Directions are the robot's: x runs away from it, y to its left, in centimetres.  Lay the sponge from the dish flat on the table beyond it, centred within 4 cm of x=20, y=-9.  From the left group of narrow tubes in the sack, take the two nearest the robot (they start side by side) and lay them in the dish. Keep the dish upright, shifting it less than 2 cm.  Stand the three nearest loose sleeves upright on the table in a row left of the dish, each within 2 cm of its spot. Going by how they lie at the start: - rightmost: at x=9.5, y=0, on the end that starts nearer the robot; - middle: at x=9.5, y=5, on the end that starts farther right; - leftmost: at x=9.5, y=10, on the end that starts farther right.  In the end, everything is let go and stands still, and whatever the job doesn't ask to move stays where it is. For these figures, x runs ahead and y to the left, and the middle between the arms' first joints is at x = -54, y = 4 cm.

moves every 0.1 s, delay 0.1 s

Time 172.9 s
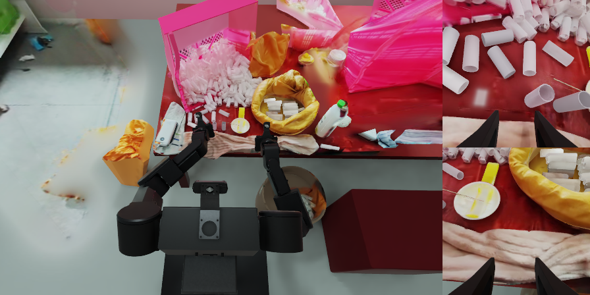C562 R552772408497565576600500505038e586767306 L483786434514566574596472506033e424754347

L475485515487486485500
L474488516486486485500e502492509
L476494512484486484500
L477496511483486484500
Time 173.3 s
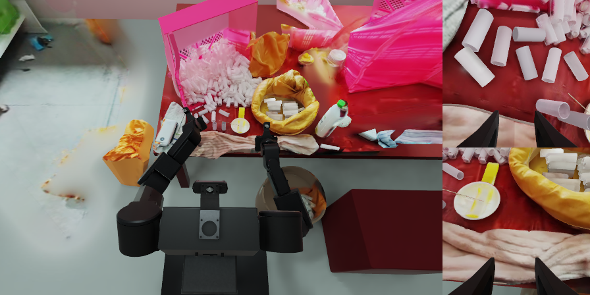C562 R552772408497565576600500505038e586767306 L474785436518579559584457532033e423752349

L475494513484486485500
L474492514484485485500
L475495512483486485500
L476497512483486485500
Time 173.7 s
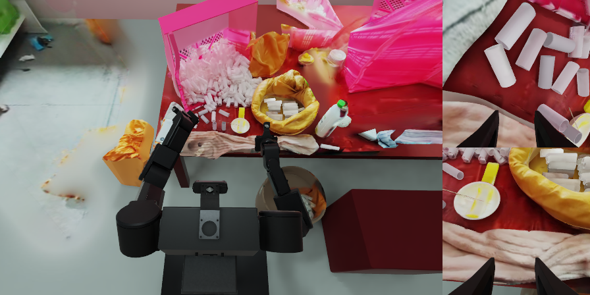C562 R552772408497565576600500505038e586767306 L466786438530588537563453562033e424746354

L477499512485486487500
L480502511486488488500
L491509509490492492500
L497516509495495496500
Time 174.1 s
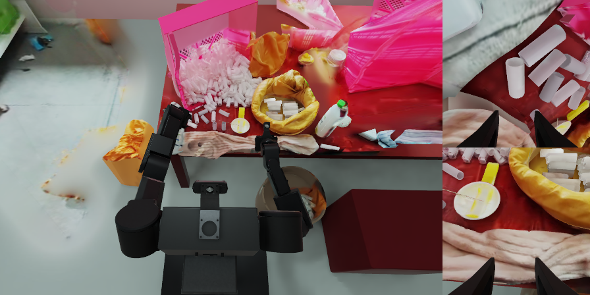C562 R552772408497565576600500505038e586767306 L459788442538589526545458579033e425740359

L502510505497498498500
L500502502
L496492505
L496489507
